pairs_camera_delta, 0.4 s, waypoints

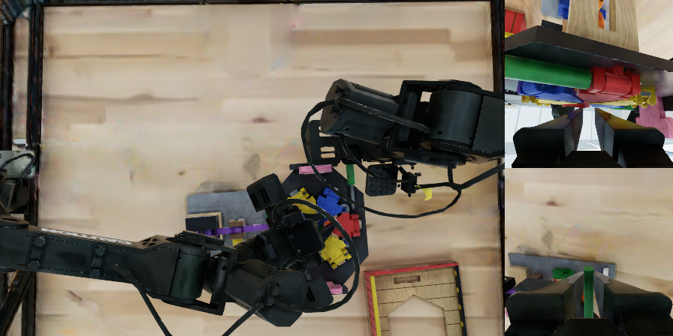R 145 -35 696, -23 6 97, 97 -6 23, 10. L 105 80 680, 78 -29 56, -41 -91 10, 13. Camera 870, -3 -5 -100

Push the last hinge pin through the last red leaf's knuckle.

R: position x=+0 y=+0 z=+0 grip=-10 | L: position x=+0 y=+0 z=+6 rotation rx=+0.0 ry=+0.2 rz=-0.1 grip=-1
